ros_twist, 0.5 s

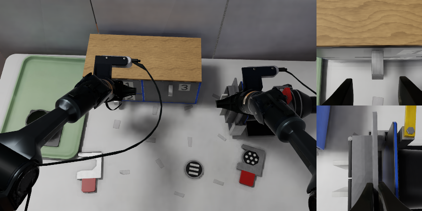R 402 -223 158, 49 4 -87, 8 -100 0, 4. L 433 148 145, 49 0 -87, -1 -100 0, 40. Camera -17 -7 956, 44 1 -90, 3 -100 0

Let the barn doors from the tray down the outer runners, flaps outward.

right_twist: {linear: {x: 0.000, y: -0.001, z: -0.029}, angular: {x: 0.00, y: 0.00, z: 0.00}}
right_gripper: {position: 0.000}
left_twist: {linear: {x: 0.000, y: 0.000, z: 0.000}, angular: {x: 0.00, y: 0.00, z: 0.00}}
left_gripper: {position: 0.040}
